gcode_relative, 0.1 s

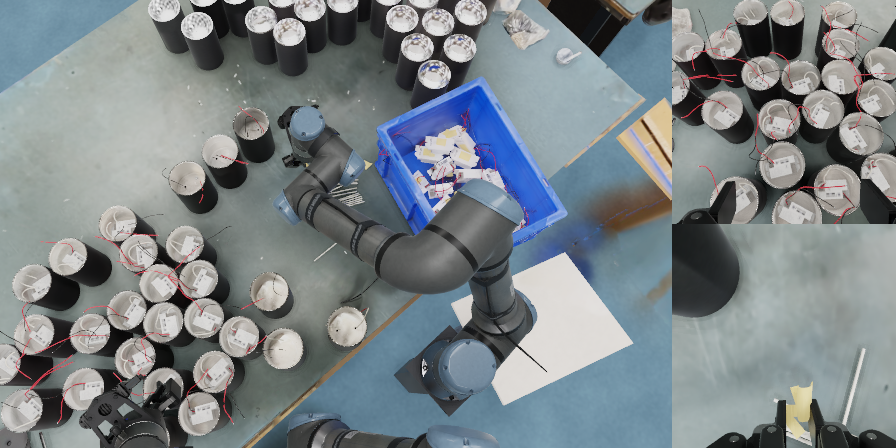R 656 -316 73, 13 -4 -99, -29 -96 1, 19. L 371 295 434, 47 2 -88, 2 -100 -2, 88. Camera 160 15 1482, 21 -19 -96, -66 -75 0

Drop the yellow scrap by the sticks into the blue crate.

T1 G91 G1 X-0.1 Y-0.1 Z0.5 A0.0 B0.0 C0.0 S0.1
